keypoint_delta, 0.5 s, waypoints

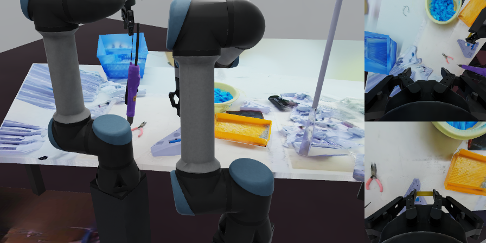R 19 689 1200, 6 99 -13, 99 -7 -9, 46. L -226 426 1438, 0 100 1, 34 1 -94, 85. Camera 794, 0 52 85, 100 0 0

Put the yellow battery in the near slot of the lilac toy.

R459516418540491461461499482 L500500500500500500500500500
